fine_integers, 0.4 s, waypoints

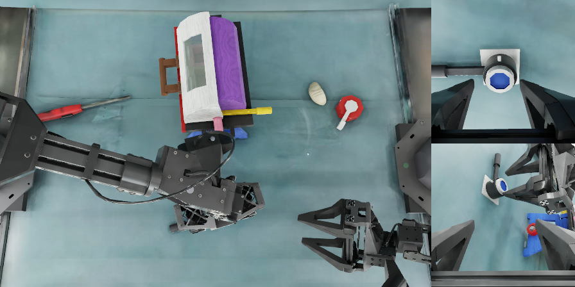R -133 -163 103, 11 94 -33, 53 23 82, 64. L -94 -2 52, 0 1 -100, 28 -96 -1, 48. Camera -155 2 783, 26 0 -97, 1 -100 0
-13320,-16297,10317,-7494,-22632,-16565,6410,-9357,-193,5224,-30991,-4365,-81,4831

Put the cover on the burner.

-11658,-19966,11439,-7975,-22442,-15836,6500,-9043,1367,9521,-31138,-4367,-27,4988
